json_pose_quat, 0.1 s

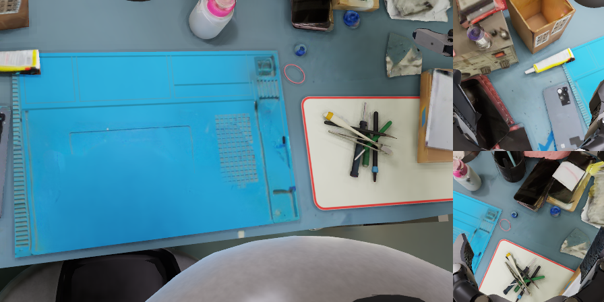R 423 -350 279, 67 33 -67, 43 -90 -1, 121. L 356 336 219, 78 -24 -58, -29 -96 -1, 121. Camera 141 191 852, 15 -33 -93, -6 -94 33
{"right": {"position": [0.423, -0.350, 0.279], "rotation": [0.093, -0.890, -0.199, -0.398], "gripper": 0.121}, "left": {"position": [0.356, 0.336, 0.219], "rotation": [0.065, 0.880, -0.134, 0.452], "gripper": 0.121}}

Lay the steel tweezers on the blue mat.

{"right": {"position": [0.399, -0.359, 0.249], "rotation": [0.099, -0.894, -0.243, -0.362]}}
